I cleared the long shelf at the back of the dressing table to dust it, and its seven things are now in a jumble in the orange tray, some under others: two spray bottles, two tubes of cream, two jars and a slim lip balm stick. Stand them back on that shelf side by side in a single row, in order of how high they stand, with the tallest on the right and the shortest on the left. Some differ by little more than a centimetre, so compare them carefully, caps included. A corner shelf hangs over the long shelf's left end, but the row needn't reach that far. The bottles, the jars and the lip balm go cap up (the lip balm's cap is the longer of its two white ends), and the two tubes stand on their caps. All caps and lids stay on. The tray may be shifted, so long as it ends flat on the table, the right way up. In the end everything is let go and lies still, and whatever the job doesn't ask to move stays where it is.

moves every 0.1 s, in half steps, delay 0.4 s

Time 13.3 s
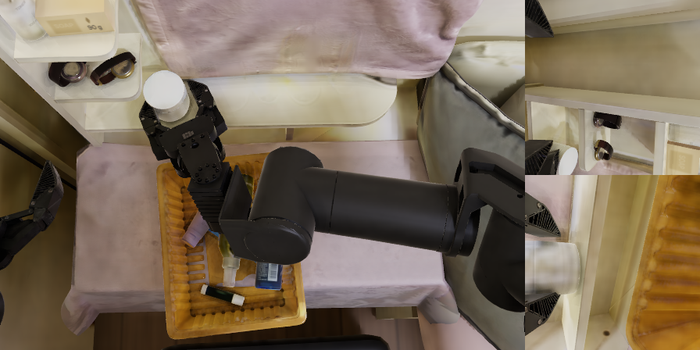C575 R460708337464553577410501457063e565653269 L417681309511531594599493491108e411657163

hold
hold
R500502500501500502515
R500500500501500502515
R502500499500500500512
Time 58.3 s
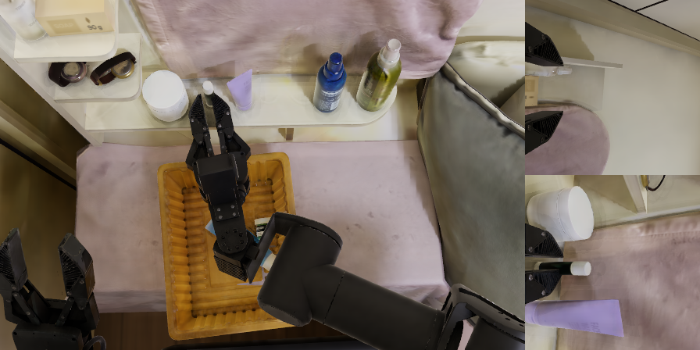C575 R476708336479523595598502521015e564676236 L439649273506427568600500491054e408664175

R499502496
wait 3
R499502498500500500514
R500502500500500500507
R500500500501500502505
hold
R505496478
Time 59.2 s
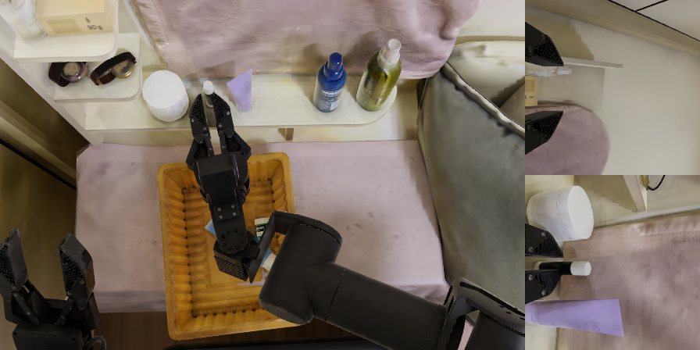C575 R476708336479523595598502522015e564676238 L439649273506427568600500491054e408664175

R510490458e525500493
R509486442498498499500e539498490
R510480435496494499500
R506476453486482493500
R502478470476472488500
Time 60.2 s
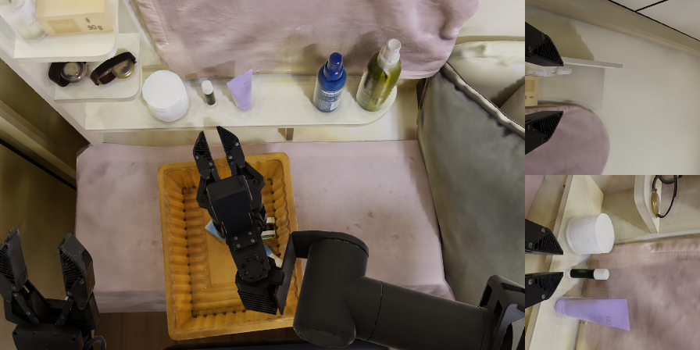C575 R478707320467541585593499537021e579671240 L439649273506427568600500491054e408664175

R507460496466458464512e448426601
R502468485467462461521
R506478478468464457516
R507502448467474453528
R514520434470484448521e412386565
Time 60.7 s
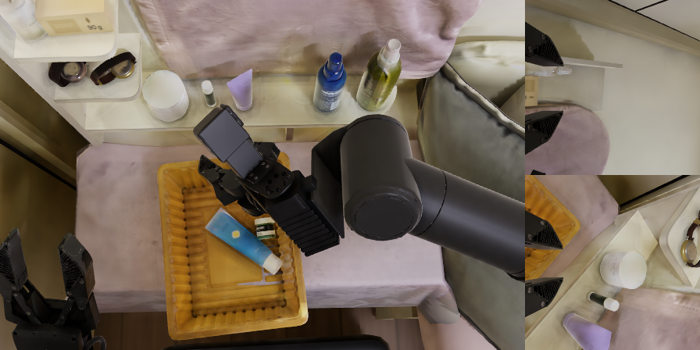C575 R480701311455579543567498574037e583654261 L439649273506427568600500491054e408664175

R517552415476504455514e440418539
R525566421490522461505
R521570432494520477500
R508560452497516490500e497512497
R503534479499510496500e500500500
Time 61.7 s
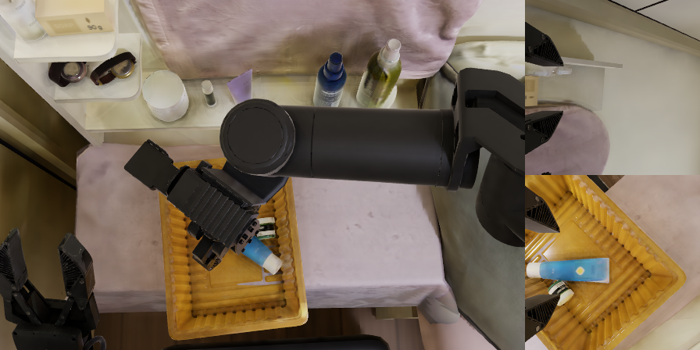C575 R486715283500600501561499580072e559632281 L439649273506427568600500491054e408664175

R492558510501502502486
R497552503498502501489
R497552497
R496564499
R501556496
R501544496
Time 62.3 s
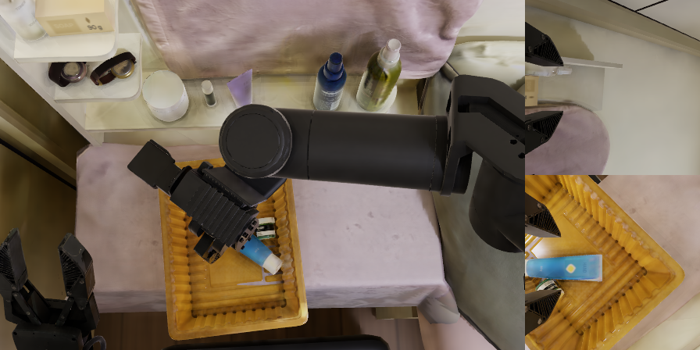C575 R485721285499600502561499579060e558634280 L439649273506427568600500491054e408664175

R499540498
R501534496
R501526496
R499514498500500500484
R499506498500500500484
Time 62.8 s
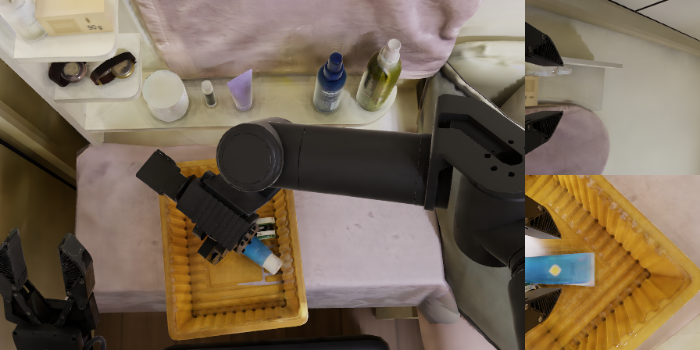C575 R484734286499600502561499579058e555640278 L439649273506427568600500491054e408664175

R498502499501502502460
R498502499501502502460
R499502498500500500468
R499502498500500500468
R500480500500500500468
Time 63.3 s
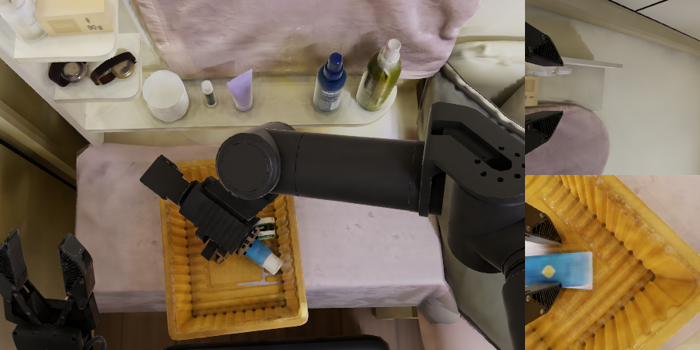C575 R484738285499600502561499579043e554642277 L439649273506427568600500491054e408664175

R500458500
R497442505e514490507
R496438507e514486507
R495462503
R498484507
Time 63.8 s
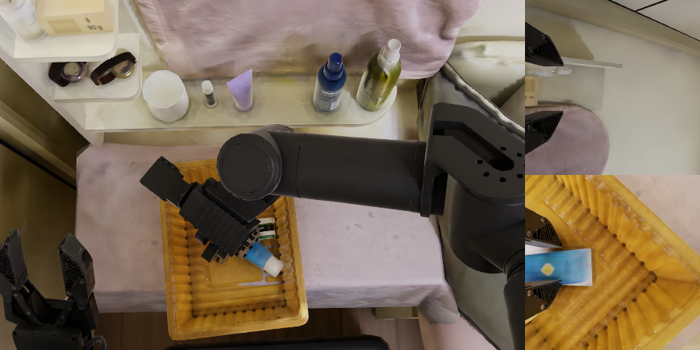C575 R485736284499600501561499579039e555642277 L439649273506427568600500491054e408664175

R501496504
R499496502
R499496502
R499498502
R499498502
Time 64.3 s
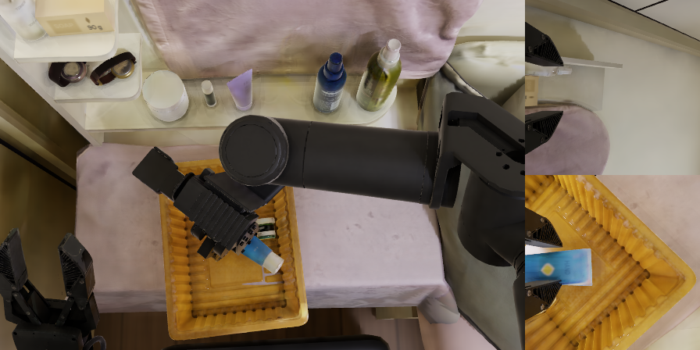C575 R485727285499600502561499579039e558639278 L439649273506427568600500491054e408664175

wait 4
R504478514508498506490
R509456527513496511490
R520432553529498523490
R526418574545500536490
R533416578551508544490
R535420576552514548490
R537432571552520548490
R538442564550524547490
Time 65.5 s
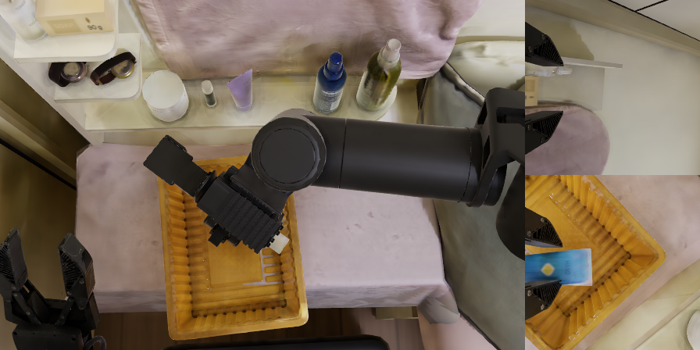C575 R487717294486597519560493579039e570638277 L439649273506427568600500491054e408664175

R534458551545526544490
R534470549542528541490
R526488535536526534490e509560431
R524500529531528529490e485564444
R517504526525526524490
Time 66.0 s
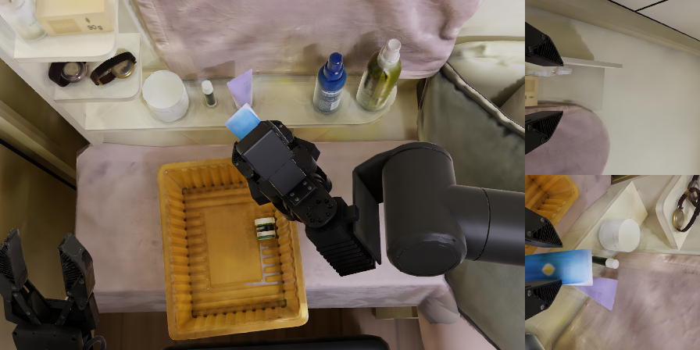C575 R494695319458560568578485561039e601643259 L439649273506427568600500491054e408664175

R512506524524522519490
R510506520521520515490
R508510516518518514490
R506508515518518512490
R508508514515518510490
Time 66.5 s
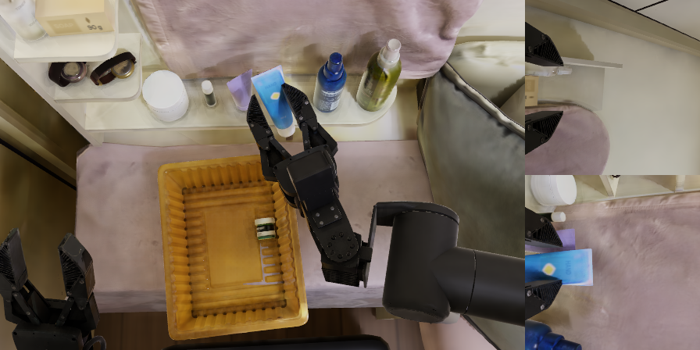C575 R501687330466520592593493536039e601656246 L439649273506427568600500491054e408664175

R504508514513514509490
R506510513512514507490
R504510509510512506490
R502510508509510504490
R502512506507508504490e465520486
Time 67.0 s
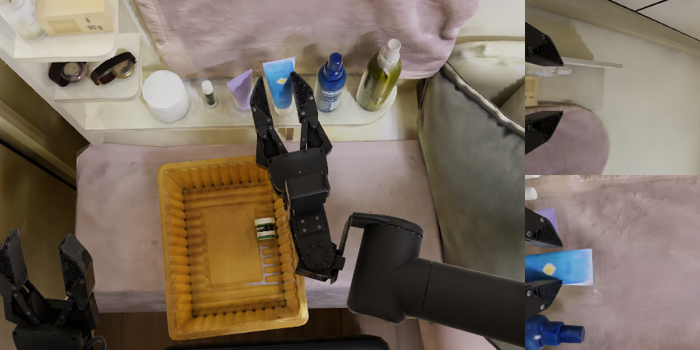C575 R503686335481500598598500519039e591665243 L439649273506427568600500491054e408664175

R501518504505508503490e469520485
R502516499
R500508500
hold
hold
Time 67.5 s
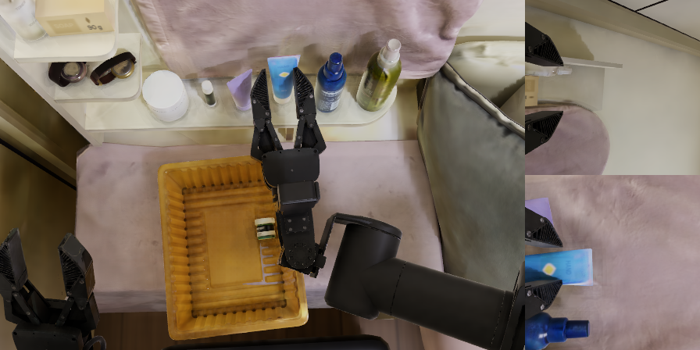C575 R504687338490489599599503510039e582670241 L439649273506427568600500491054e408664175

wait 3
R499504498
R501508496
R500510494498500499490
R500510494
R499508496
R499510496
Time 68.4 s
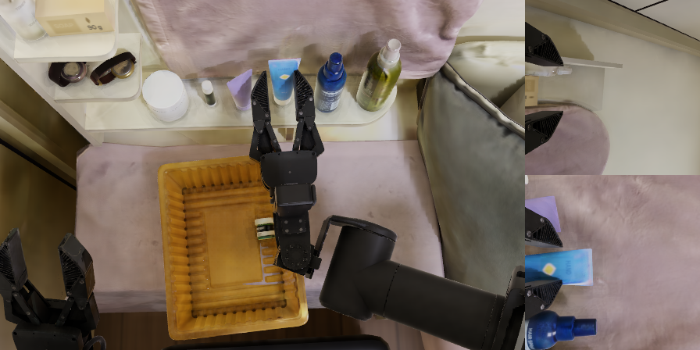C575 R504689338492489599600503508039e580671240 L439649273506427568600500491054e408664175

R499510496
R497510497
R495510497
R495512497
R497514497
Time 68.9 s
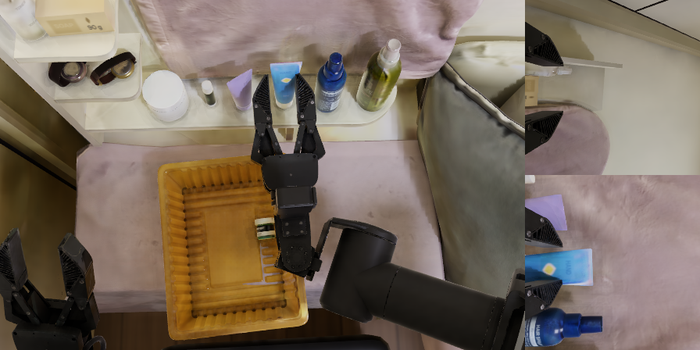C575 R505690337493490599600503508039e580671240 L439649273506427568600500491054e408664175

R500500500500500500490
hold
hold
hold
hold
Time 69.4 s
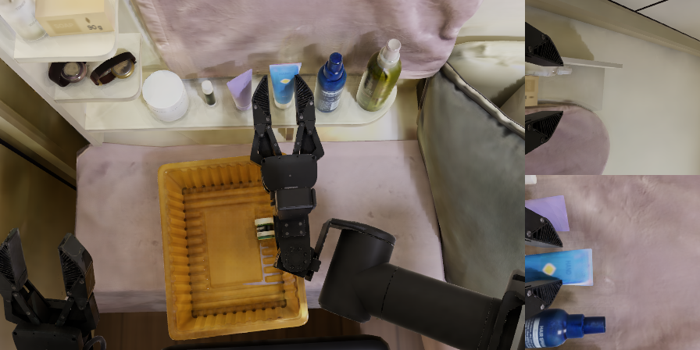C575 R504691337492489599600503508039e579672240 L439649273506427568600500491054e408663175

R500502500500500500514 L520514520482498501500
R500502500500500500512 L539530539461498502500
R500500500500500500510 L563546543442500499500
L572558547431500496500
R500498475 L574558538427504490500
R502496452 L567554534430504487500
R504496429501498502500 L563552527434506484500
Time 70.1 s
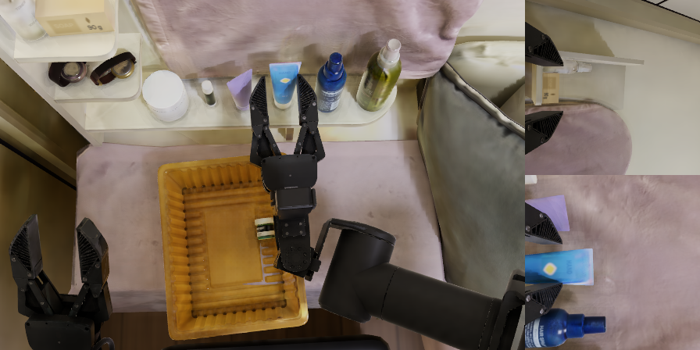C575 R505691337493489599600503508048e580672239 L444654280505442582600500493054e406660172

R505494418503498503500 L558550522436506484500
R537490436506494490500e556492452 L555544519440508483500
R567486457506490478500e588470458 L548538518443508482500
R611478466498490461500 L538530517450508484500
R620468460492486448500 L530522519457508487500
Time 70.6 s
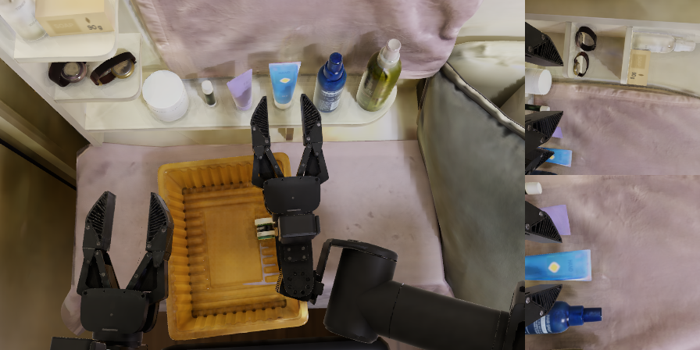C575 R506689327493487599600504508049e585670236 L460672291505505600599488495054e402652166

R599468461492486455500 L524522519462508489500
R572478466491488465500 L520520520466506488500
R533486483493494483500 L517528516464508489500
R509492496 L517534516461510487500
R498496499 L520544511455512485500e508530610
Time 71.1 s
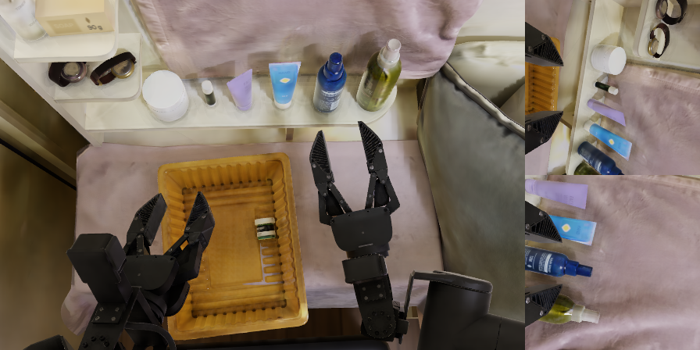C575 R527685316480493598595474518049e610657228 L472687292518554582596471498054e407662176

L524552506446516485500e492512616
L527562499442522482500
L525572493437528482500
L521568492451522488500e467468602
L515560496469516494500e474470575
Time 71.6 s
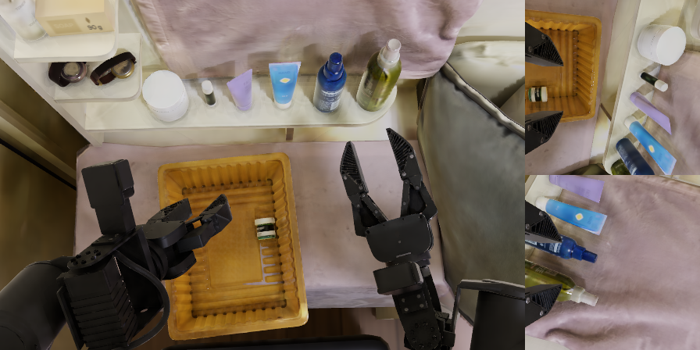C575 R534682313476499597591465522049e620645225 L479698292535579551591458502054e410672199

L509536494485510498500
L500512500
hold
hold
hold
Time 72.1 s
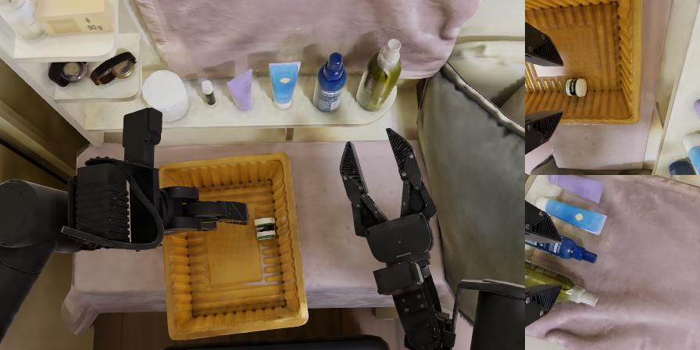C575 R533682312475499597591465523049e620645225 L486713289551586508586449505054e404668223

hold
L516526500502500499487
L533552500502500501487
L531542492500500500490
L532540496
L534552503e524512506
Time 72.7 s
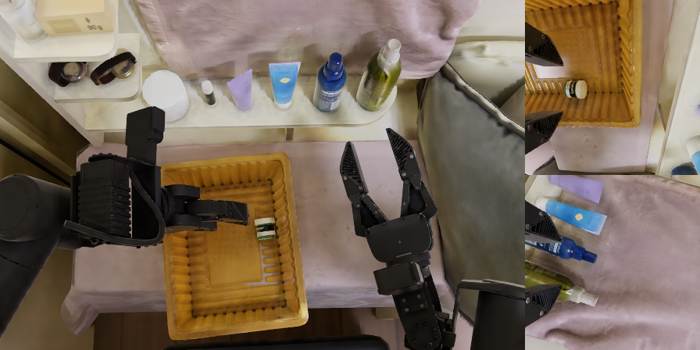C575 R533682312475499597591465523049e620645225 L486715290551586508586449505053e405668224

L531542498e518508506
L521530501
L520530505
L519526501
L515518500
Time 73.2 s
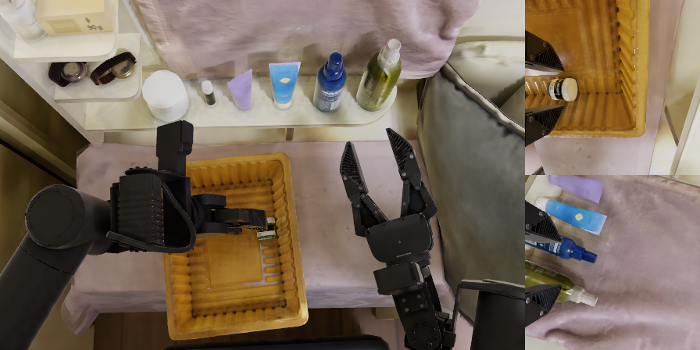C575 R533682312475499597591465523049e620645225 L494727290550586508586449505042e411672224

L509508502500500500494
L504504499500500500494
L502504499500500500477
L502502499500500500479
L501502498500500500486
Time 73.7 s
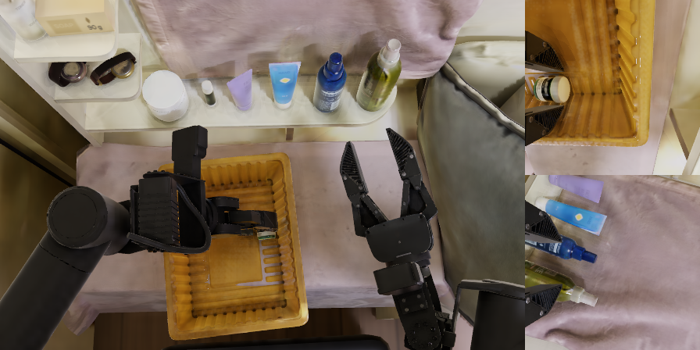C575 R533682312475499597591465523049e620645225 L498733290551586508586449505041e414673225

L501502498500500500487
L501482498500500500487
L500460500500500500487
L501442504
L498436507
L500458506
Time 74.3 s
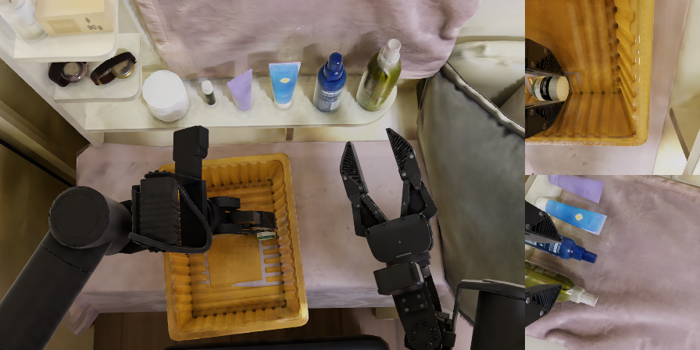C575 R533682312475499597591465523049e620645225 L498733290550586508586449505031e415673225

L500484506
L497496505
L499496504
L499496504
L499496502
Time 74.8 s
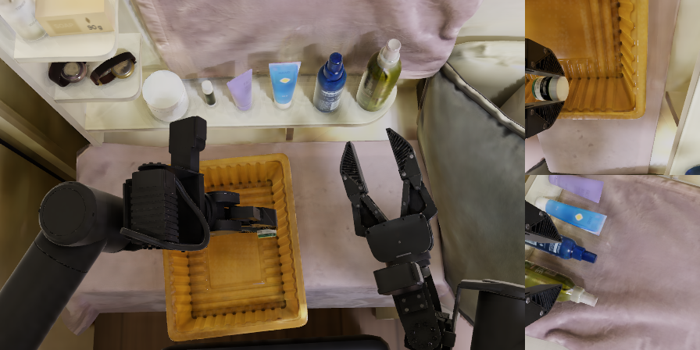C575 R533682312475499597591465523049e620645225 L498722290551586508586449505031e413672226

hold
hold
hold
hold
L483486507510496499490
L466472511520492497490
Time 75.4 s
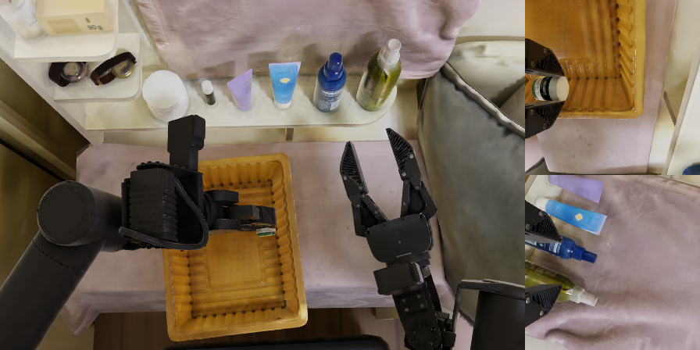C575 R533682312475499597591465523049e620645225 L498722290551586508586449505031e412672224

L433468522539484498490
L412470534552478501490
L398470537556474508490
L398468544557474512490
L405468546557476518490
L408470549556476522490
L417470555555478527490
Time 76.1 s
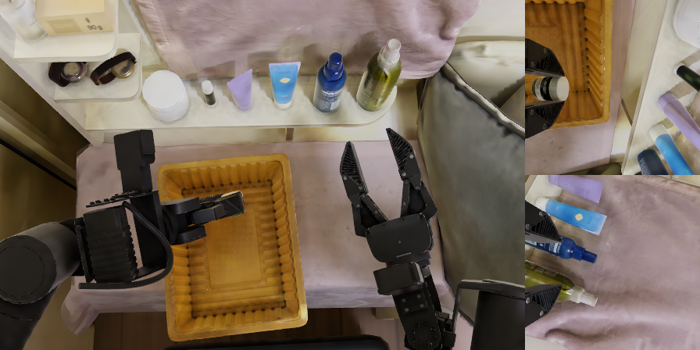C575 R533682312475499597591465523049e620645225 L483714299547577543586449499031e405670208

L419474561556478531490e534510458
L435484561549484530490e539520483
L445494558543488530490
L457498555536492528490
L467508548529496523490
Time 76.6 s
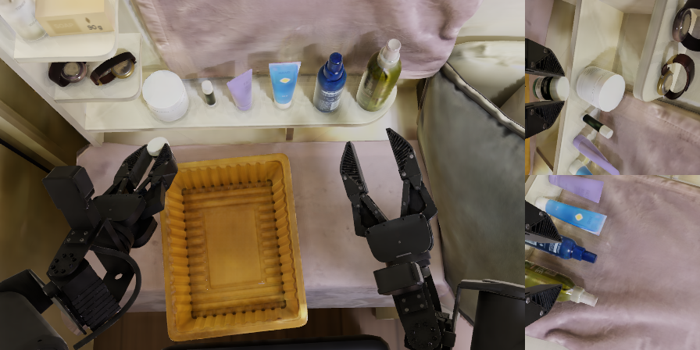C575 R533682312475499597591465523049e620645225 L457703316518546587596471495031e403666187

L477516539520498520490
L483524531514498515490
L495528520508500508490
L501534512
L503522505
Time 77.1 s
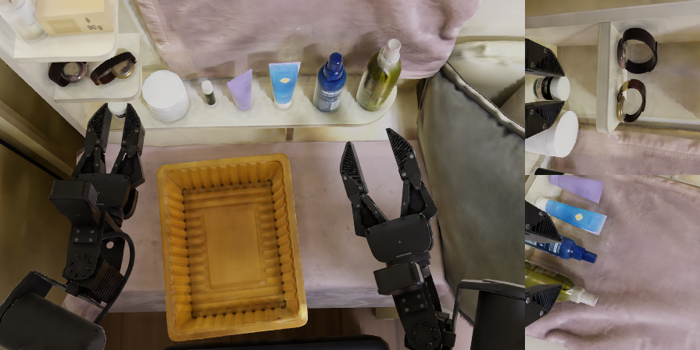C575 R533682312475499597591465523049e620645225 L444700330503514599600497498030e411671189

L504508501
L504502499
L504502499
L504502499
L504502499
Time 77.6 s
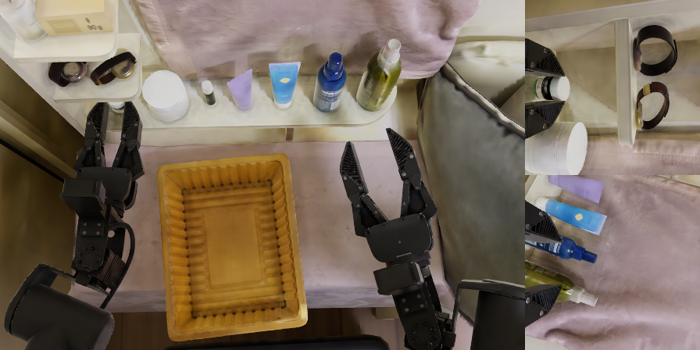C575 R533682312475499597591465523049e620645225 L442705334501509600600503498030e414674193

L504502499
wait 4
L500506500499500498490
L498508501500500494490
L498508501502500491490
L496508501502498491490
L496508501500498494490
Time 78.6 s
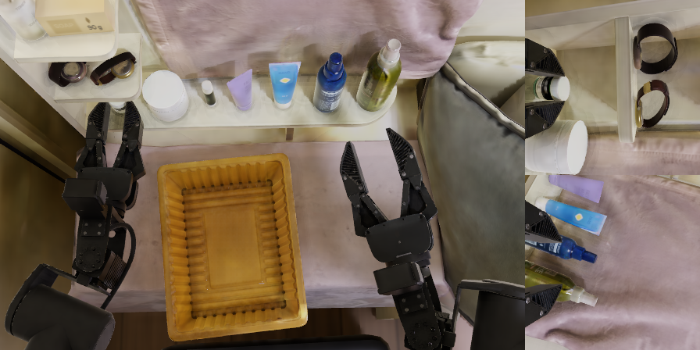C575 R533682312475499597591465523049e620645225 L442705334502509600600503498030e414674193

L496508501
L497506503
L496508501
L500500500
hold
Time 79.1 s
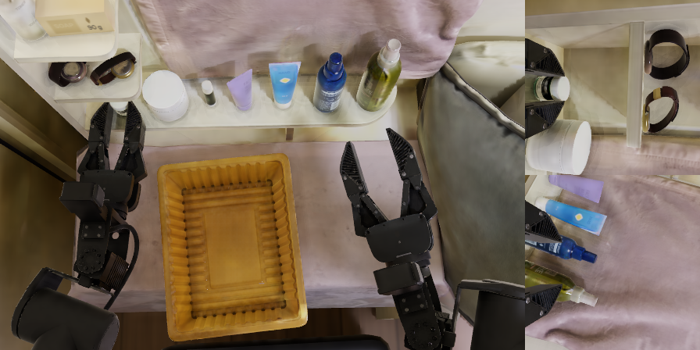C575 R533682312475499597591465523049e620645225 L442707334502508600600497498030e416675194

hold
hold
hold
L498500501502500499515
L498500501502500499515
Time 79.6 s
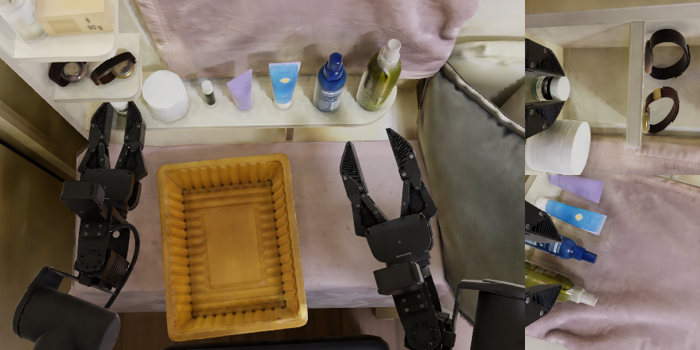C575 R533682312475499597591465523049e620645225 L442708334502508600600497498030e417675194

L500502500500500500512
L501498502500500500505
L500494477
L498490453
L495490421500500500509
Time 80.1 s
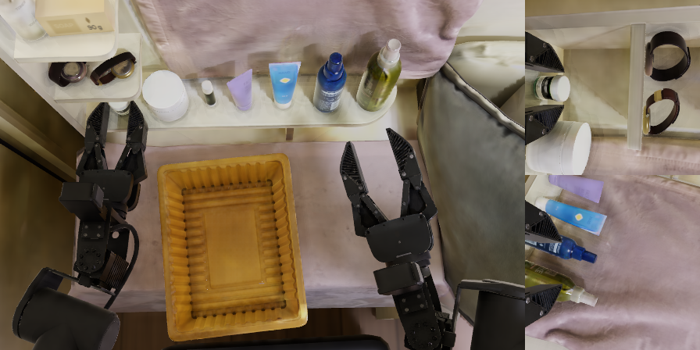C575 R533682312475499597591465523049e620645225 L442708334502508600600497498042e416675193

L497484404500500500509
L500490407498500501538
L501490419498500501534
L500496454500500500524
L498500486501500502509
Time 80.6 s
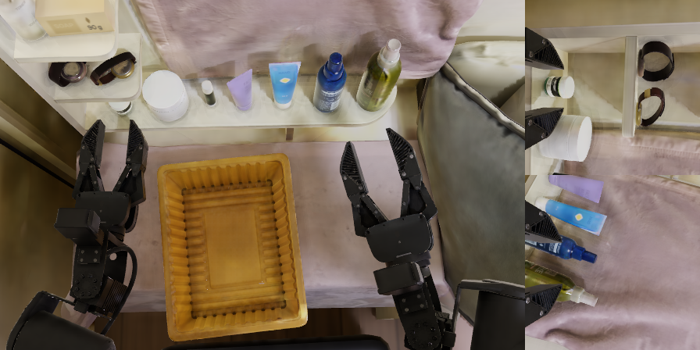C575 R533682312475499597591465523049e620645225 L442705323502507600600496498049e414671186

hold
L496502501
hold
hold
hold
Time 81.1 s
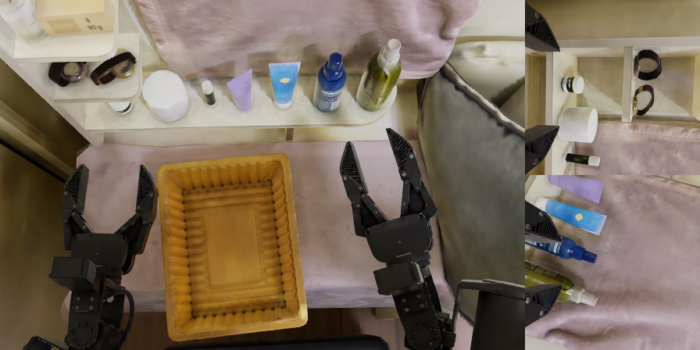C575 R533682312475499597591465523049e620645225 L443703310502507600600496498085e411665175

hold
hold
hold
hold
hold
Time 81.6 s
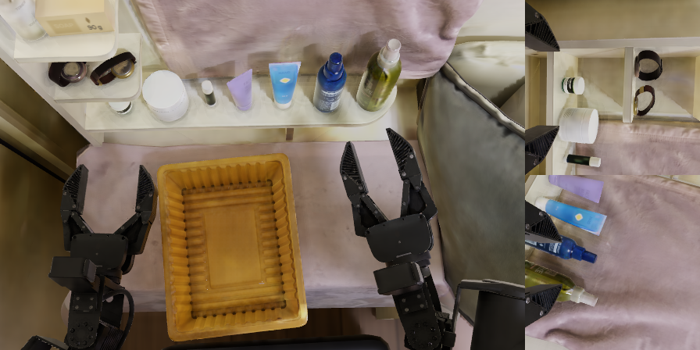C575 R533682312475499597591465523049e620645225 L443704311502507600600497498085e411665175

hold
hold
hold
hold
hold
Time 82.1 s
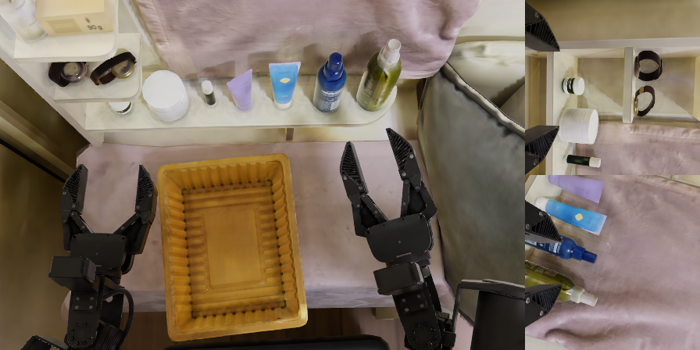C575 R533682312475499597591465523049e620645225 L442704311502507600600497498085e411666176

hold
hold
hold
hold
hold
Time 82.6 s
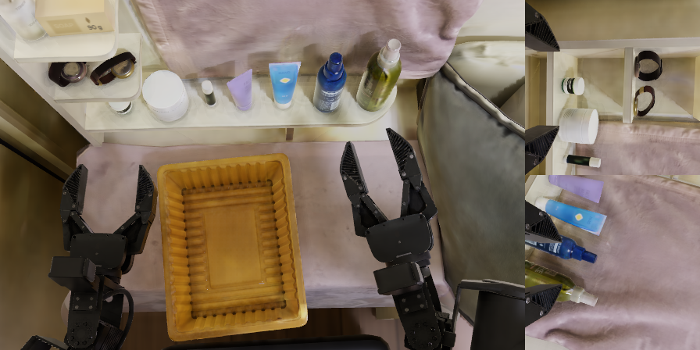C575 R533682312475499597591465523049e620645225 L442704311502507600600497498085e411666176

done
